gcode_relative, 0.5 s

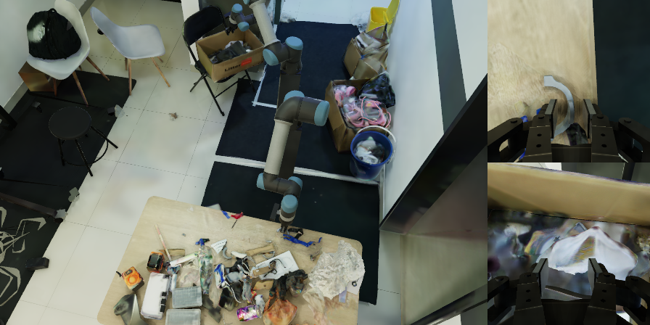R 488 -761 -60, 24 -25 -94, -72 -69 0, 40. L 24 968 26, 0 0 -100, -25 -97 0, 26. Camera 169 1807 1887, 5 -55 -83, -100 -8 0

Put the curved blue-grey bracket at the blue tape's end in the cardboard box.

T1 G91 G1 X0.0 Y0.0 Z0.0 A0.0 B0.0 C0.0 S40.0
T2 G91 G1 X-0.4 Y-0.1 Z-0.9 A0.2 B0.3 C-0.1 S0.2
